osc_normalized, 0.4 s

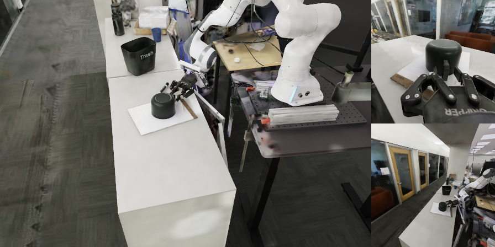R 499 -205 47, 66 70 -28, 72 -69 -1, 49. Camera 560 1007 957, -7 -74 -67, -99 10 0

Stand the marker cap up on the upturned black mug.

[0.005, -0.369, 0.081, -0.213, 0.144, 0.119, -0.22]
